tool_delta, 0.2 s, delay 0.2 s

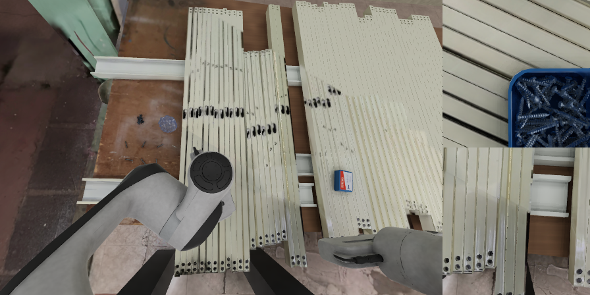R 336 435 -93, -2 100 -1, 100 2 6, 78. L 13 570 37, 0 100 -2, 42 -2 -91, 40. Camera 741, 9 96 28, 100 -9 0

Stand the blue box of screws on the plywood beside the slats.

L505497518502500498502
